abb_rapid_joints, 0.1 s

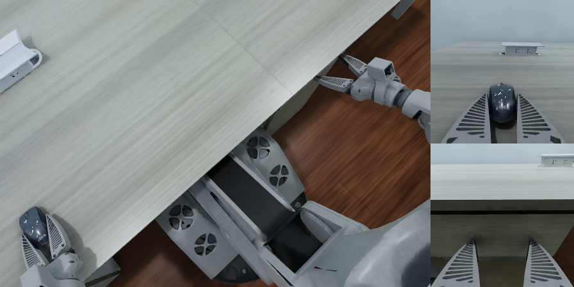R joints -131 -1 40 -111 13 -7 37, 327 -485 -99, 88 0 -48, 0 -100 0, 107. L joints 123 22 -32 -122 -30 25 -16, 491 448 23, 93 -4 -38, -4 -100 1, 57. Camera 197 134 816, 20 -18 -96, -67 -74 0
T_ROB_R: MoveAbsJ [-130.9,-1.4,39.7,-110.5,12.5,-7.5,36.6], vmax, fine, tool0;
T_ROB_R: g_MoveTo 106.8;
T_ROB_L: MoveAbsJ [123.4,22.0,-32.1,-121.6,-30.0,24.7,-16.1], vmax, fine, tool0;
T_ROB_L: g_MoveTo 57.2;

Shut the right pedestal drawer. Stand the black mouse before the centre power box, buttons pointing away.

T_ROB_R: MoveAbsJ [-130.3,-1.5,39.6,-109.9,12.6,-6.8,36.6], vmax, fine, tool0;
T_ROB_R: g_MoveTo 108.1;
T_ROB_L: MoveAbsJ [123.5,22.1,-31.4,-120.0,-29.2,22.8,-16.5], vmax, fine, tool0;
T_ROB_L: g_MoveTo 16.2;
